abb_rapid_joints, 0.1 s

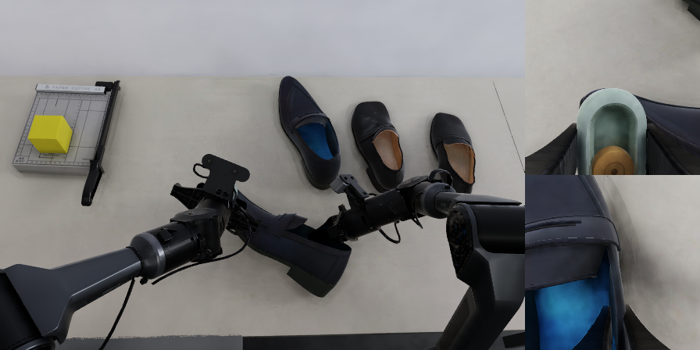R joints -1 115 -49 63 63 -78, 272 -146 48, -11 79 -60, 41 -51 -76, 6. L joints -49 99 -58 49 32 -61, 325 39 130, 61 -12 -79, -40 -90 -17, 42. Camera -11 3 859, 47 -5 -88, -4 -100 4
T_ROB_R: MoveAbsJ [-1.1,115.4,-49.1,62.7,63.4,-78.4], vmax, fine, tool0;
T_ROB_R: g_MoveTo 6.3;
T_ROB_L: MoveAbsJ [-49.4,98.6,-58.4,49.0,32.2,-60.8], vmax, fine, tool0;
T_ROB_L: g_MoveTo 42.3;

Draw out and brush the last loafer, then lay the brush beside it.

T_ROB_R: g_MoveTo 0.0;
T_ROB_L: MoveAbsJ [-46.1,98.4,-59.7,42.7,31.9,-53.8], vmax, fine, tool0;
T_ROB_L: g_MoveTo 0.1;
